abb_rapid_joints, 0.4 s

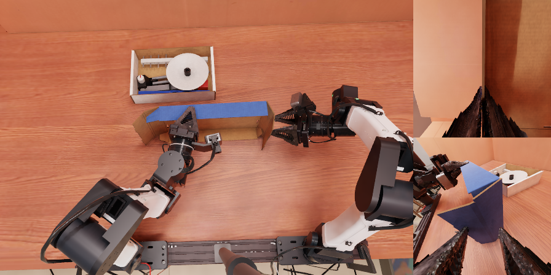R joints -13 106 61 -50 -69 -77, 327 -165 126, 19 91 -38, 91 -31 -28, 48. L joints -37 95 19 76 -23 91, 353 72 179, 97 -22 0, 0 0 -100, 3. Camera 38 30 885, 33 0 -95, -3 -100 -1
T_ROB_R: MoveAbsJ [-12.6,105.9,61.3,-50.3,-68.6,-77.3], vmax, fine, tool0;
T_ROB_R: g_MoveTo 47.8;
T_ROB_L: MoveAbsJ [-36.9,95.2,19.1,76.3,-23.5,90.7], vmax, fine, tool0;
T_ROB_L: g_MoveTo 2.5;

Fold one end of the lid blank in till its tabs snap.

T_ROB_R: MoveAbsJ [-9.4,114.4,71.9,-68.7,-71.7,-110.1], vmax, fine, tool0;
T_ROB_R: g_MoveTo 50.6;
T_ROB_L: MoveAbsJ [-36.6,96.7,18.7,75.9,-23.0,89.5], vmax, fine, tool0;
T_ROB_L: g_MoveTo 0.0;
